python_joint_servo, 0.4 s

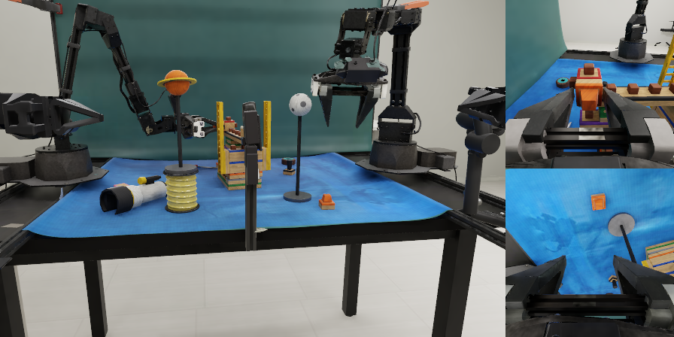R joints 46 8 1 -8 91 -31, -240 -203 202, 22 -2 -98, 20 98 2, 55. L joints 22 14 56 13 -72 -5, 121 50 160, 16 -99 2, -99 -16 0, 31. Camera -979 107 274, 96 -14 -22, -15 -99 0
right.servo_j([0.809, 0.144, 0.018, -0.133, 1.588, -0.544])
right.gripper.move(0.055)
left.servo_j([0.380, 0.253, 0.976, 0.226, -1.253, -0.082])
left.gripper.move(0.031)

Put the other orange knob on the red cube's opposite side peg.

right.servo_j([0.795, 0.241, 0.069, -0.153, 1.463, -0.580])
right.gripper.move(0.056)
left.gripper.move(0.020)
